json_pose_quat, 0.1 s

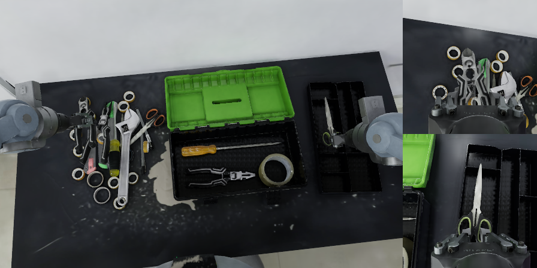R 383 -428 73, 25 0 -97, 2 -100 0, 17. L 497 277 104, 30 -20 -93, 2 -98 21, 58. Camera 145 -18 1014, 30 -3 -95, -11 -99 0
{"right": {"position": [0.383, -0.428, 0.073], "rotation": [0.001, -0.992, -0.009, -0.128], "gripper": 0.017}, "left": {"position": [0.497, 0.277, 0.104], "rotation": [0.104, 0.983, 0.026, 0.150], "gripper": 0.058}}

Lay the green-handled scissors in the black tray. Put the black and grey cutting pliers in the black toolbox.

{"right": {"position": [0.383, -0.428, 0.074], "gripper": 0.000}, "left": {"position": [0.492, 0.256, 0.106], "rotation": [0.110, 0.982, -0.006, 0.156], "gripper": 0.017}}
